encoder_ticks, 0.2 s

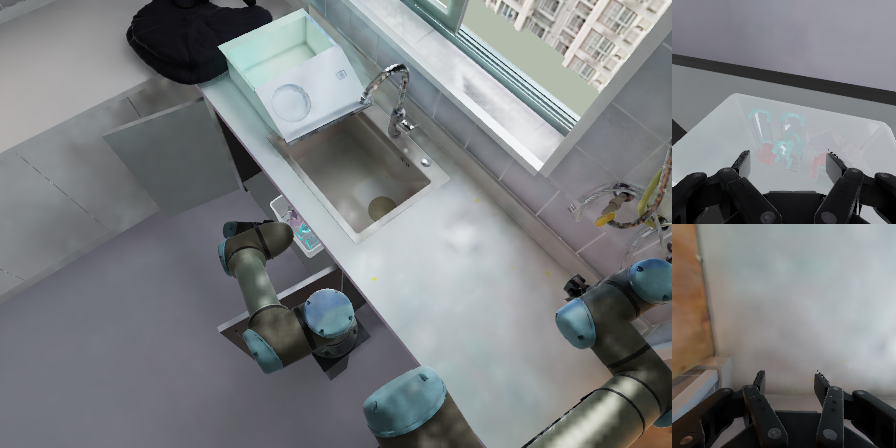R joints 82 -99 115 -116 -89 -8, 470 -141 944, 17 0 -99, 0 100 0, 60. L joints 169 32 32 -150 -139 76, 180 790 109, 73 -19 -66, 1 96 -27, 85. Camera -132 8 1928, 26 34 -91, 80 -60 0
2976,920,3351,731,1032,1959,60,3975,2418,2418,338,468,2912,85

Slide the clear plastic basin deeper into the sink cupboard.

2976,920,3351,731,1032,1959,60,3963,2428,2403,330,467,2894,84
